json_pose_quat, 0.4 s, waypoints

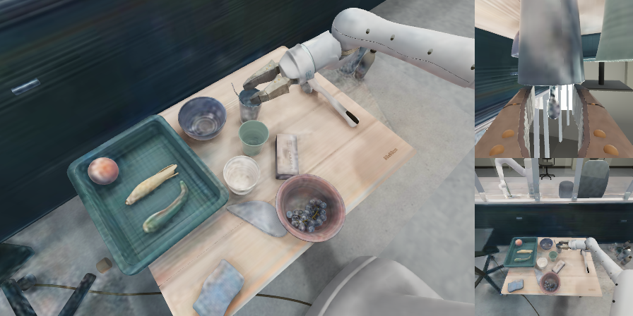R 687 -85 126, 33 89 -33, -93 35 3, 44. Camera 369 239 617, 34 -30 -89, -65 -76 0
{"arm": {"position": [0.687, -0.085, 0.126], "rotation": [0.468, -0.456, 0.677, 0.339], "gripper": 0.044}}

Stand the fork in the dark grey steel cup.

{"arm": {"position": [0.661, -0.158, 0.155], "rotation": [0.471, -0.455, 0.677, 0.337], "gripper": 0.090}}
